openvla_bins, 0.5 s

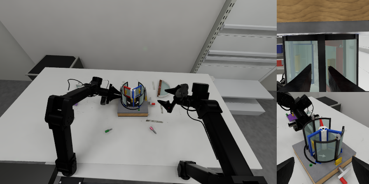R 136 22 618, -78 -18 60, 57 -61 55, 87. L -128 22 792, 95 18 24, -1 -77 64, 24. Camera 739, 3 -64 -77

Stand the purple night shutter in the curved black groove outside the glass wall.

128 128 128 128 128 128 255 87 124 128 157 117 145 100
